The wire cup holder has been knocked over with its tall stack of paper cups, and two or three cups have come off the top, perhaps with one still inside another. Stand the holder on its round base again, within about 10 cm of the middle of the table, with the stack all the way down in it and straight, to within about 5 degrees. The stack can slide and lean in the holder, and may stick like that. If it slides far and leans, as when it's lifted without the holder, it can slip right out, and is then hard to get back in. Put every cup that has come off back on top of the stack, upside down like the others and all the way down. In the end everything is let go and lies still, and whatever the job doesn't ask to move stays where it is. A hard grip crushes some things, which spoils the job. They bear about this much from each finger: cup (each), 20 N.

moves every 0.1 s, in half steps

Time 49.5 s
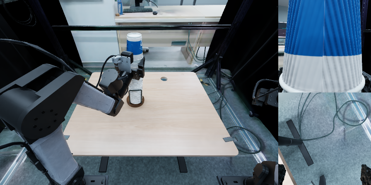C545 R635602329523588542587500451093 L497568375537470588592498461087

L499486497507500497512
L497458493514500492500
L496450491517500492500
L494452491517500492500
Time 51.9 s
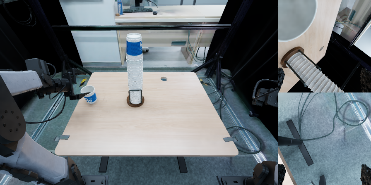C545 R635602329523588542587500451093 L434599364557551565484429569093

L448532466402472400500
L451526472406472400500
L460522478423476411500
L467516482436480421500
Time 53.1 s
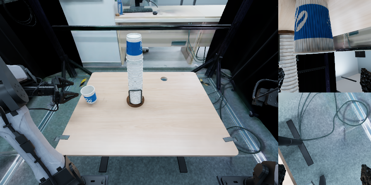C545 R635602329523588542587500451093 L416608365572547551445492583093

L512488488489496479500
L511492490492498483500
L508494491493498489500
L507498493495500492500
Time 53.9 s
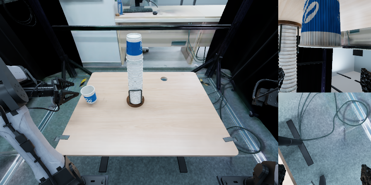C545 R635602329523588542587500451093 L418607363576542550444502583093

hold
L503510511504498505500
L506518520506496506500
L519530523506498506500
L532536520
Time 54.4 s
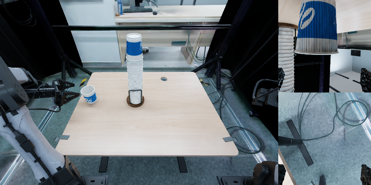C545 R635602329523588542587500451093 L418610365574542552442502582093

L540532520504502505500
L539526521506502506500
L531518522507500507500
L527518521507500507500
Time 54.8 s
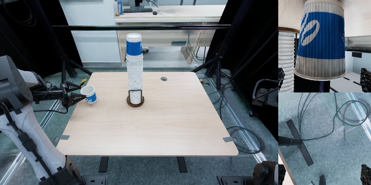C545 R635602329523588542587500451093 L424616366575542550443504582093

L525514520507500507500
L522512521509500508500
L523514519507500507500
L523514519507500507500
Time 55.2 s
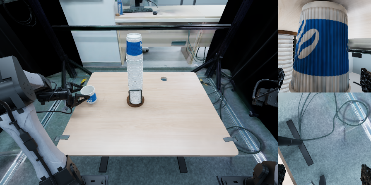C545 R635602329523588542587500451093 L427619368575542551443504582093

L523514516506500506500
L523514512506502506500
L516510508506502506500
L511506505506500506500
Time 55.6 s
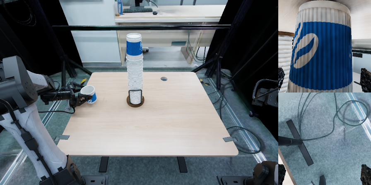C545 R635602329523588542587500451093 L429620370576542551443503582093

L508506502504500505500
L509506501504500505500
L508502502503502507500
L508502502503502507500
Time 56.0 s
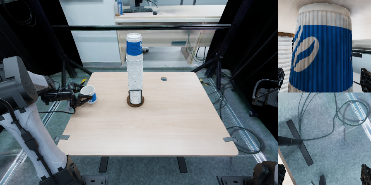C545 R635602329523588542587500451093 L429620370576541551443503582093

L508502502503502507500
L503500502504500505500
hold
L496494502
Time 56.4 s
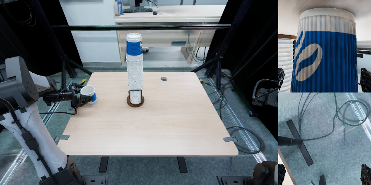C545 R635602329523588542587500451093 L431622370576542550444502583093

L495490504
L497490501
L497490501
L500494500
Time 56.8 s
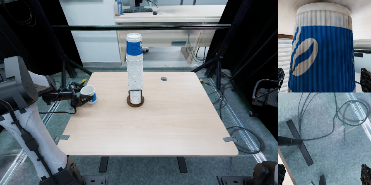C545 R635602329523588542587500451093 L430621370575542551443500582093

hold
hold
hold
L500502500498500499495
L502502501500500500495
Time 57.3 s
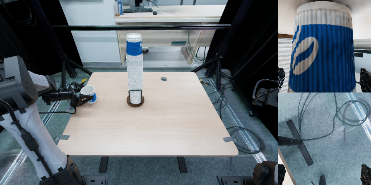C545 R635602329523588542587500451093 L430621370575542551443501582090

L502502501500500500494
L502502501500500500494
L502502501500500500494
L502502501500500500494
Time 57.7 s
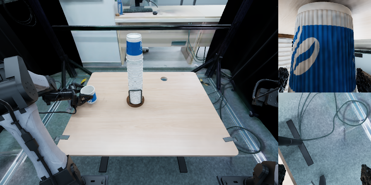C545 R635602329523588542587500451093 L430621370575542551443501582082

L502502501500500500494
L503502499500500500494
L501502498500500500494
L500500500500500500494
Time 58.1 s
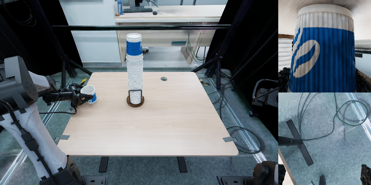C545 R635602329523588542587500451093 L431621370575542551443501582074

L500498500500500500494
L499498502500500500494
L499498502500500500494
L499498502500500500495
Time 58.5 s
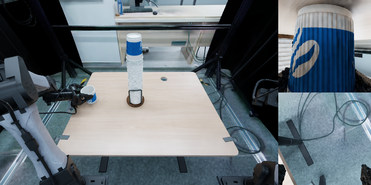C545 R635602329523588542587500451093 L431621370575542551443501582071

L499498502500500500507
hold
L497482501504504509500
L497468498506506518500
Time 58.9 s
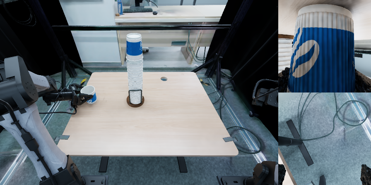C545 R635602329523588542587500451093 L431621370574543551443500582071

L517434492525518548500
L537404485545530572500
L565390470559540590500
L579402452564546598500
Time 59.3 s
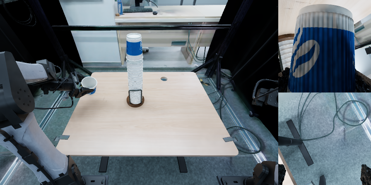C545 R635602329523588542587500451093 L439603368565554553462463585071

L579426443565546601500
L574440444567544602500
L568438446574542602500
L565430451584542601500
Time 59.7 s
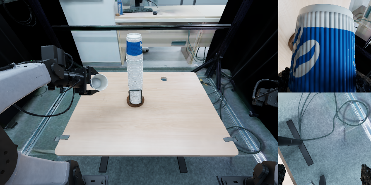C545 R635602329523588542587500451093 L456589355552562559509428569071

L560418455593540597500
L560410459600538594500
L559400461605532588500
L560390464612528581500
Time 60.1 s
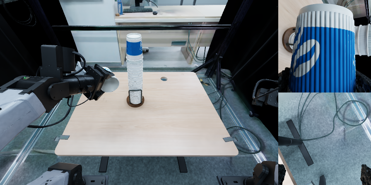C545 R635602329523588542587500451093 L472576342547550573553418521071

L560380464616522571500
L557370465619518562500
L557366465620512550500
L555364461617508539500
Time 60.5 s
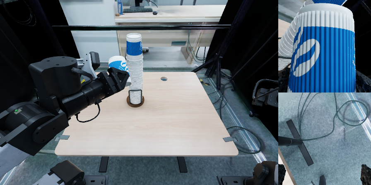C545 R635602329523588542587500451093 L487561330555520581572439467071

L551384463601504527500
L544398466586500517500
L530426478563496508500
L518444485546494505500
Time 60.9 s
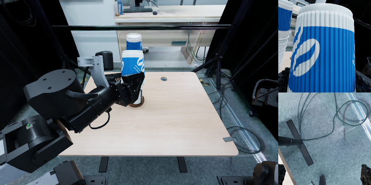C545 R635602329523588542587500451093 L497552322563498578571462441071

L503458499531490500500
L493466507523488497500
L491474511517488496500
L491480511514490497500
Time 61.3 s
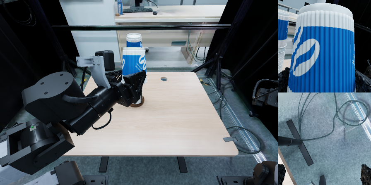C545 R635602329523588542587500451093 L498550321562493578573467440071

L494482510511492497500
L494482510509494496500
L495482509509494496500
L495486504507496497500
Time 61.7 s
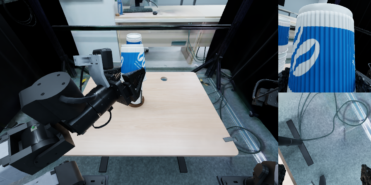C545 R635602329523588542587500451093 L497547321560489579573469440071

L496490502
L499496502
hold
hold
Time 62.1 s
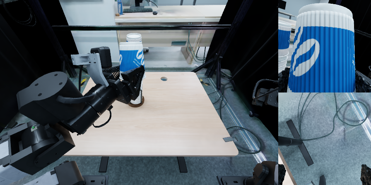C545 R635602329523588542587500451093 L496546321559487580574469440071

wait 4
L506492513505500508500
L512484526508498517500
L516456554523494528500
L518420570538492533500
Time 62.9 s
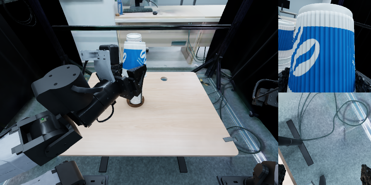C545 R635602329523588542587500451093 L498547328556492582580479443071

L513394586554490535500
L513382590564490537500
L507384596568486535500
L499376593570486527500
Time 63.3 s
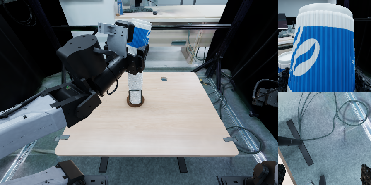C545 R635602329523588542587500451093 L500538347550485585586509450071

L494388590562486510500
L489402587552486499500
L487424574537492483500
L484438568528496470500
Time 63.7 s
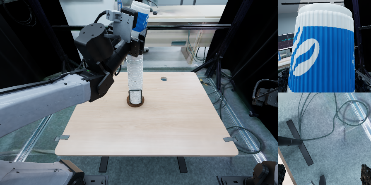C545 R635602329523588542587500451093 L498532364543471586590519461071

L484454553517500461500
L485466547510504457500
L488478535506506459500
L488486528504506463500
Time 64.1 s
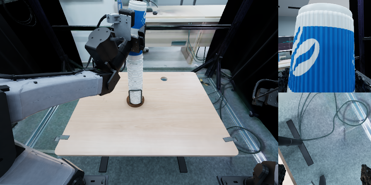C545 R635602329523588542587500451093 L498533373539464585592507461071

L488492516505504473500
L488498509505502480500
L489506503506502487500
L489520503504500490500
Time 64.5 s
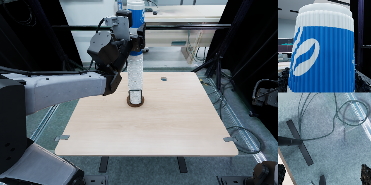C545 R635602329523588542587500451093 L497532373537458583592501460071

L491542504500500493500
L492552505500500493500
L492562505499500494500
L492566505
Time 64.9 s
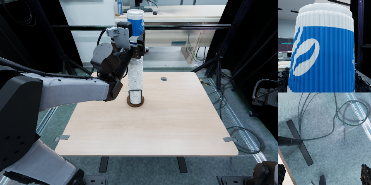C545 R635602329523588542587500451093 L497540373536457583592500460071

L492570505
L493570507498500496500
L493560507495500497500
L495550509495500497500
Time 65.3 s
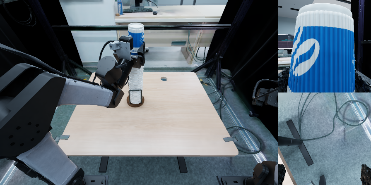C545 R635602329523588542587500451093 L497550373536458583592500460071

L493534507
L493526507
L493522507494500499500
L495520509494500499500
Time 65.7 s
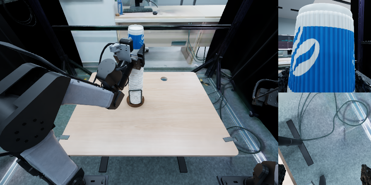C545 R635602329523588542587500451093 L497551373536458583592500460071

L495520509494500499500
L495520509494500499500
L498518508
L499514506
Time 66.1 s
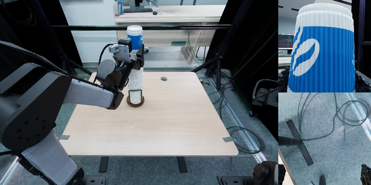C545 R635602329523588542587500451093 L497552374535457583592498460071

L501514506
L502514504
L502512504
L502512504
L502512504
L502510504
L502510504
L502508504
L502508504
L501508503
L501508503
L501506503
L501506503
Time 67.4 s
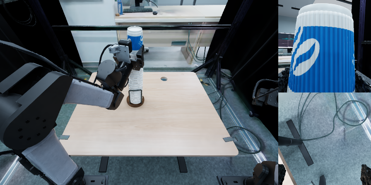C545 R635602329523588542587500451093 L497553374536458584592498460071

L501506503
L502504501
hold
hold
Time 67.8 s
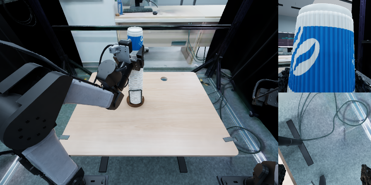C545 R635602329523588542587500451093 L497553374536459584592498460071

hold
hold
hold
hold
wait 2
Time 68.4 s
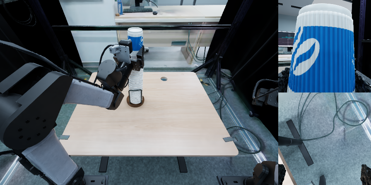C545 R635602329523588542587500451093 L497554374536460584592498460071

L498498499500500500523
L498498499500500500523
L499490497504500498514
L497472493510500495500
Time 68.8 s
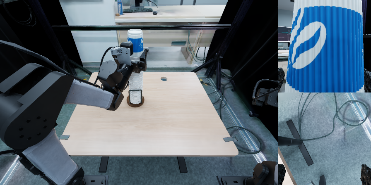C545 R635602329523588542587500451093 L497558375537464586592498460093

L495470492510500495500
L495470492510500495500
L489468477510500495500
L482468461509500496500
L468466429509500496500
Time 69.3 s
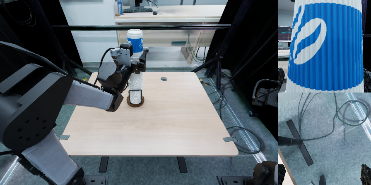C545 R635602329523588542587500451093 L496559373537465586592498460093

L457456401510500495500
L457450394513500494500
L464460403513500494500
L477478427509502496500
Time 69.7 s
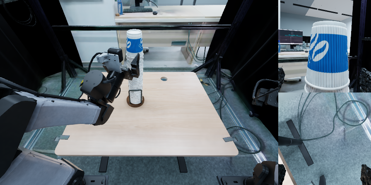C545 R635602329523588542587500451093 L489555360535462586592497461093

L485490444506502499500
L494484464506502499500
L498480473508502498500
L503482480507502500500
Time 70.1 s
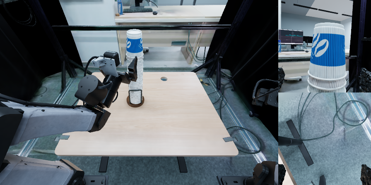C545 R635602329523588542587500451093 L487556356535462586592497461093

L503484483506502499500
L503484483506502499500
L503484483506502499500
L501484484506502499500
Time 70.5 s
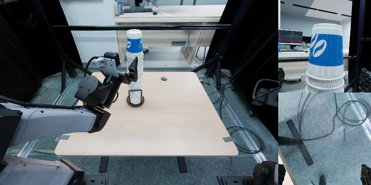C545 R635602329523588542587500451093 L487555355535461585592497461093

L500486488
L499492494
L501496498
hold
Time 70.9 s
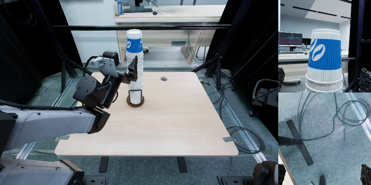C545 R635602329523588542587500451093 L487554354535460585592497461093

hold
hold
hold
hold
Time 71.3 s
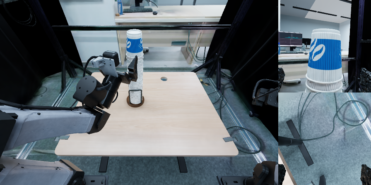C545 R635602329523588542587500451093 L487554354535460585592497461093

hold
hold
hold
hold
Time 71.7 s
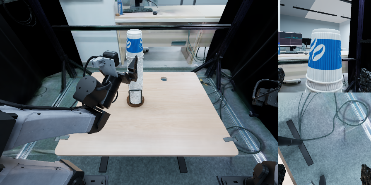C545 R635602329523588542587500451093 L487554354535460585592497461093

hold
hold
hold
hold
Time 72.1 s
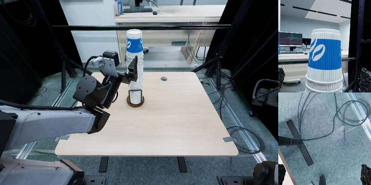C545 R635602329523588542587500451093 L487554354535460585592497461093

done
